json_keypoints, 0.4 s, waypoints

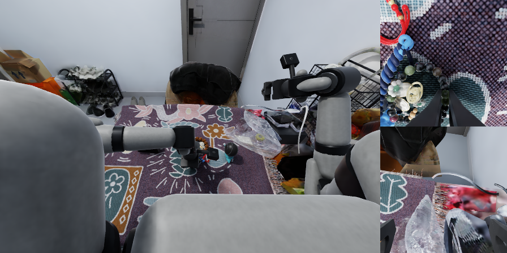R 551 -282 265, 82 -7 -57, 2 -99 16, 89. L 348 52 17, 0 -10 -99, -100 4 0, 7. Base. Camera 65 58 550, 70 1 -72, 1 -100 0
{"right": {"points": [453.1, -274.0, 333.1, 550.0, -228.5, 256.2, 552.6, -336.3, 273.1]}, "left": {"points": [348.3, 64.4, 136.0, 335.0, 53.0, 16.5, 361.6, 51.8, 16.6]}, "base": [0.0, 0.0, 0.000]}

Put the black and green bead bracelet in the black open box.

{"right": {"points": [453.1, -274.0, 332.9, 550.0, -228.4, 256.0, 552.5, -336.3, 272.8]}, "left": {"points": [342.9, 65.0, 168.9, 332.4, 54.0, 49.5, 352.4, 53.1, 49.5]}}
